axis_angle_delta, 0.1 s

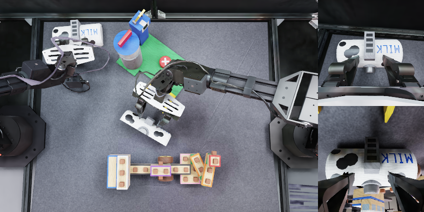R 49 21 83, -50 28 -82, -49 -87 0, 53. L 325 274 48, 70 6 -71, 9 -100 0, 53. Camera 2 -9 844, 12 0 -99, 0 -100 0

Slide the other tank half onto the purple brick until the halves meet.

right position: 0.0 -0.1 -0.6; rotation: -0.86 0.50 0.14 0.8; gripper: 5.4
left position: -0.1 0.1 -0.3; rotation: 0.58 0.82 0.00 0.4; gripper: 5.4
